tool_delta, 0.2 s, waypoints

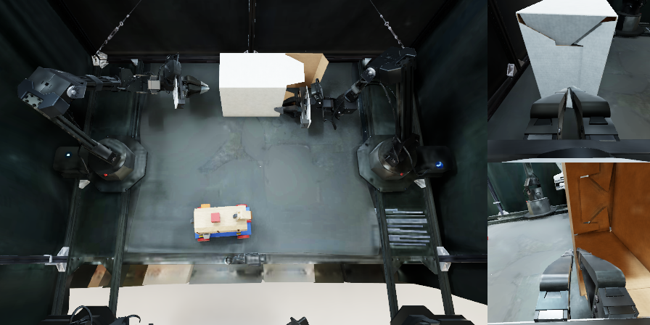R 116 954 503, -100 -3 1, 0 11 99, 3. L -133 902 551, 94 32 14, 15 0 -99, 0. Camera 1022, 0 95 30, 100 0 0

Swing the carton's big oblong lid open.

R490495499501497502497 L499505487500499500500
